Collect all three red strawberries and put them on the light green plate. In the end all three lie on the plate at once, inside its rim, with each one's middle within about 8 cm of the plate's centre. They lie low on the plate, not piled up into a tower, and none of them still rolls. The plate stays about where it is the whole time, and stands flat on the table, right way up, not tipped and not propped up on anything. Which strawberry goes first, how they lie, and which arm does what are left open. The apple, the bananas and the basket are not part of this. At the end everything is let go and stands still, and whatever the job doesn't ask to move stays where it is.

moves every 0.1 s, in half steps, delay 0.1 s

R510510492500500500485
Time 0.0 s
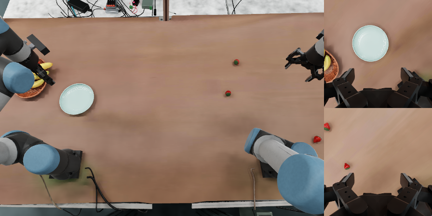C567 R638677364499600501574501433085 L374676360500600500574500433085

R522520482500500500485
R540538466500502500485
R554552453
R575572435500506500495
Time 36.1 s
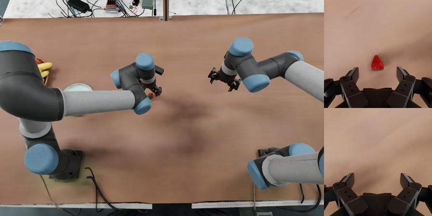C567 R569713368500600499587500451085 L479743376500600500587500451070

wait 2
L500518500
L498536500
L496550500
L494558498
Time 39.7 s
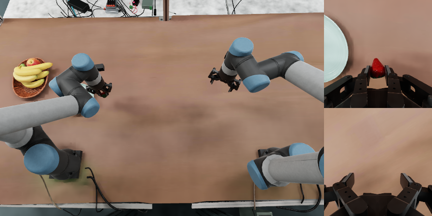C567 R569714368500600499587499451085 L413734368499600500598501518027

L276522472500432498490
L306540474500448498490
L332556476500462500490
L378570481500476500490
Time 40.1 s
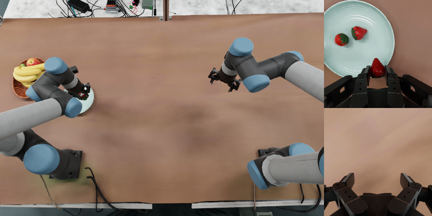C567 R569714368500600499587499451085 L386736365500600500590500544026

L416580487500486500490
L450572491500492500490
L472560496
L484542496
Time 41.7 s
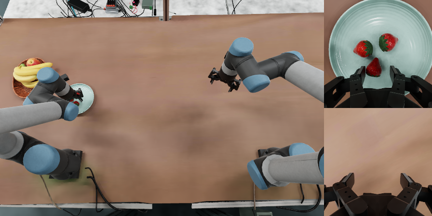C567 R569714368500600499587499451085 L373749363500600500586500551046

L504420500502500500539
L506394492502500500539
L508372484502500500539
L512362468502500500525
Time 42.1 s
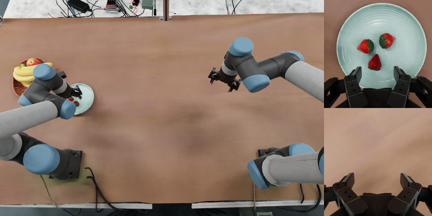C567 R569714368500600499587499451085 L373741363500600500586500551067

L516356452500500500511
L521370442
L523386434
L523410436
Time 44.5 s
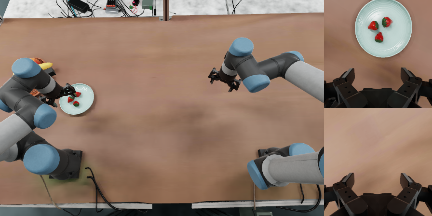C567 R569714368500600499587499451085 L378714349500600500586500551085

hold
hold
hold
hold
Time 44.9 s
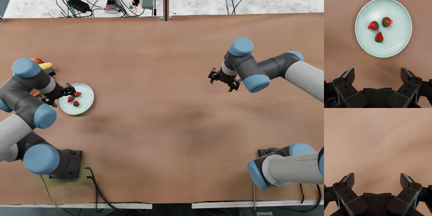C567 R569714368500600499587499451085 L378714349500600500586500551085

done
